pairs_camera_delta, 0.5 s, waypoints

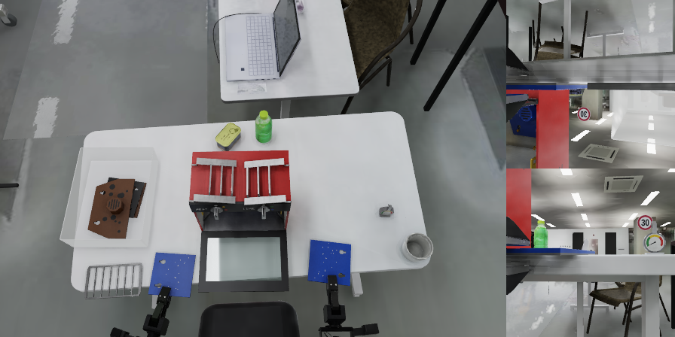R 248 357 1303, 1 -89 45, 2 45 89, 20. L -273 391 1297, 22 -87 44, -2 -45 -89, 19. Camera 1329, -2 -45 -89

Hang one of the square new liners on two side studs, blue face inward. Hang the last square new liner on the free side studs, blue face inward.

R: position x=+0 y=-4 z=-2 rotation rx=+0.4 ry=-0.2 rz=-0.5 grip=-20 | L: position x=+0 y=-1 z=-1 rotation rx=+0.3 ry=+0.1 rz=-0.2 grip=-19
